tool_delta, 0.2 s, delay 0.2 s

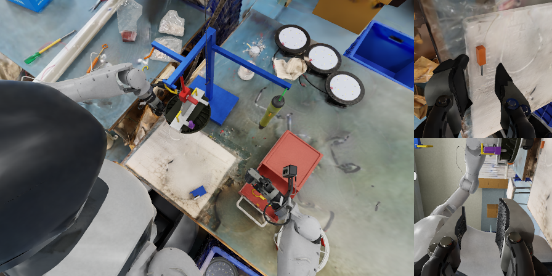R 154 744 113, -66 -1 75, 2 100 3, 31. L -213 933 431, 37 90 -23, 75 -43 -50, 24. Camera 992, 0 95 31, 100 0 0

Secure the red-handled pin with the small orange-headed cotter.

R500500500500500500501 L496499537500499500498
